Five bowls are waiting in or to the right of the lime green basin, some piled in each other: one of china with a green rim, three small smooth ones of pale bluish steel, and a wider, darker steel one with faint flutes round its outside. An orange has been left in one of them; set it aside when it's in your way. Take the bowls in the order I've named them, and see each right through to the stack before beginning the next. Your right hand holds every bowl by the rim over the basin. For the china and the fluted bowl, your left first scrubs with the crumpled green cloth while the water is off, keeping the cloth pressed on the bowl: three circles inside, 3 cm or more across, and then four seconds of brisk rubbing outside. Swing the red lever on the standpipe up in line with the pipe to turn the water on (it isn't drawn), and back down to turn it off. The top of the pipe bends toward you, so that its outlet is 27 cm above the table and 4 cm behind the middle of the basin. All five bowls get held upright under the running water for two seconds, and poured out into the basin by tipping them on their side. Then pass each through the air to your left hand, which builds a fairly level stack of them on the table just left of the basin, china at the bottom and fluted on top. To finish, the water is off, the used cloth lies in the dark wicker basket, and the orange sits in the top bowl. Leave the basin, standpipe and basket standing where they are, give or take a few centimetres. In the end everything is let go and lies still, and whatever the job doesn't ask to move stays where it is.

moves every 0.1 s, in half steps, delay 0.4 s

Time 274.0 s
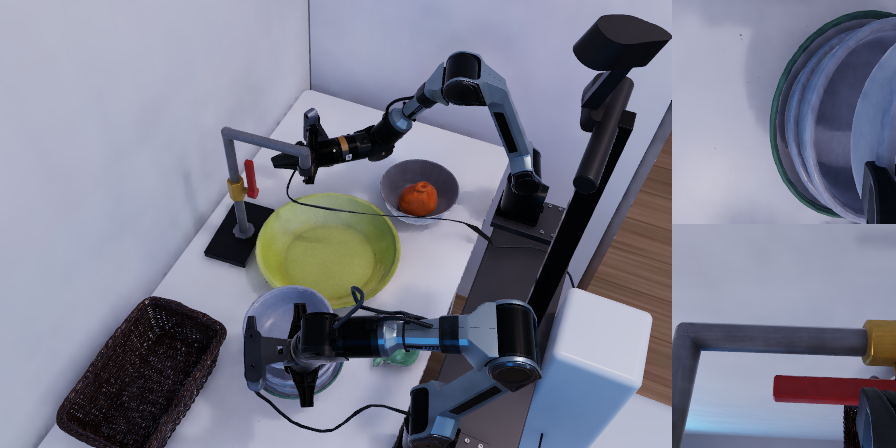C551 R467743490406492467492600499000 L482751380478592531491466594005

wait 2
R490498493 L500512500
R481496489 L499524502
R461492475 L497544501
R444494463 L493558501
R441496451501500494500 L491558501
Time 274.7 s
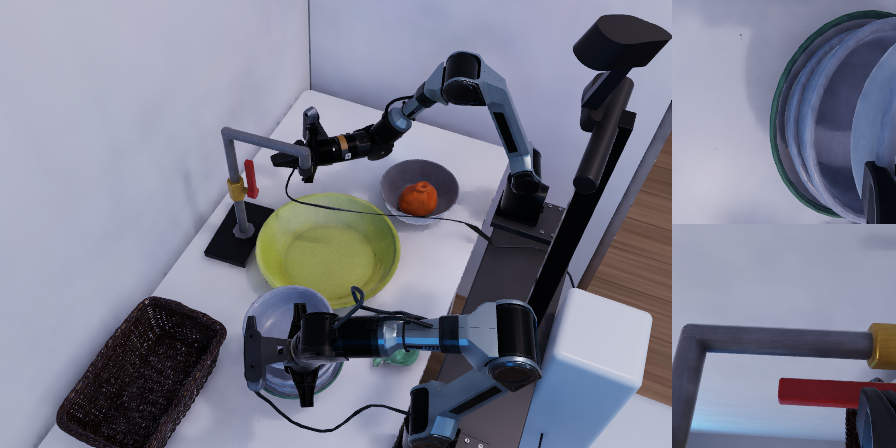C551 R467742491406491466491600499000 L482751380478592531491466594005

R447500447501502492500 L491554501
R457504442501502487500 L491538501
R465506439502502486500 L492526499
R470512437504502485500 L492516499
R474516424504498485500 L494510499
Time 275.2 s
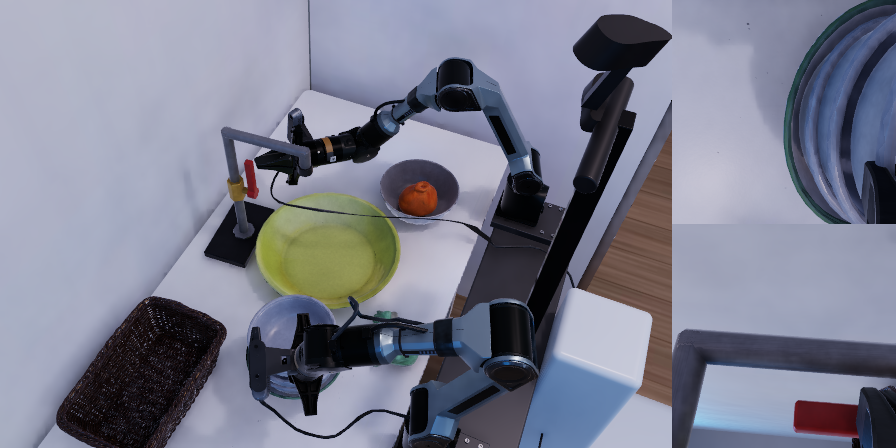C551 R458739485407490465489599500000 L483760380478592532490466593005

R477526416506496487500 L493508497498500499514
R479536417506496487500 L493508497498500499513
R482548425506496485500 L494508498498500499510
R483558432507498483500 L494508498
R489568445507498483500 L497500497
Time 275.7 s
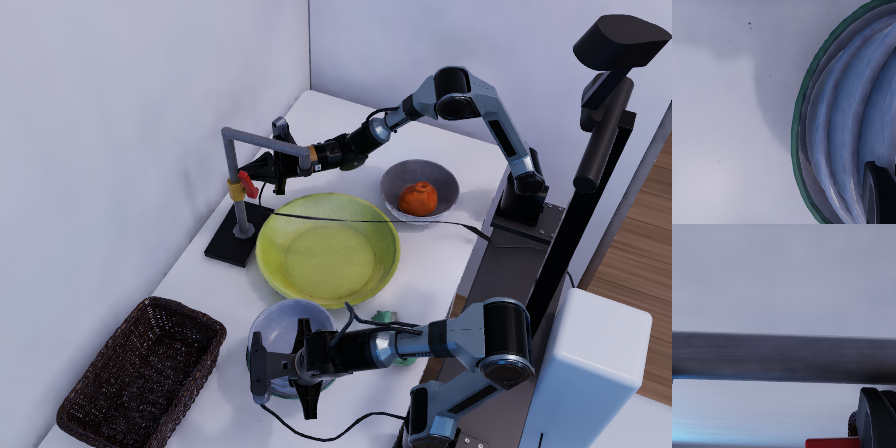C551 R451739477405497468496600501000 L483764380478592532491465593006

R492574457507498483500 L498494495
R497568472506498485500 L499472491
R502560481506500487500 L503454488
R504548486505500489500 L507442490499502497533
R503546488503500488500 L508442492498502499533
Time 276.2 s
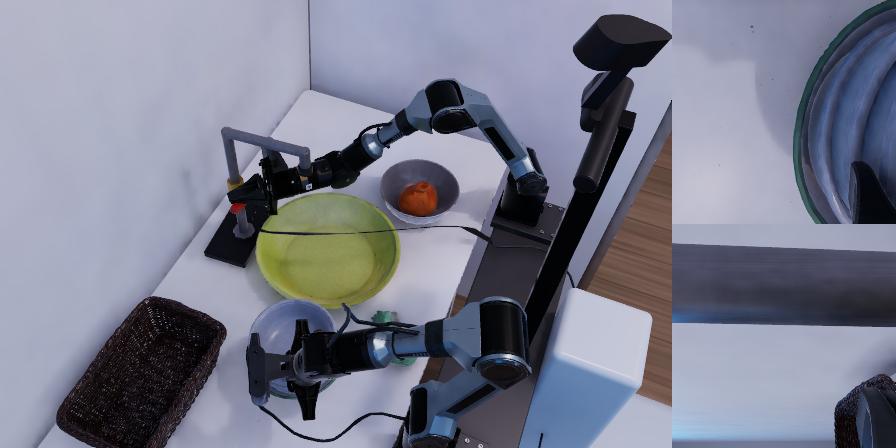C551 R447745466406502467501600503000 L482764380478592532490465593017

R503546488503500488500 L509450495498502499520
R505546489501500487500 L506458496
R505546489501500487500 L506466496
R505546489501500487500 L508474497
R505544489503500488500 L508476497
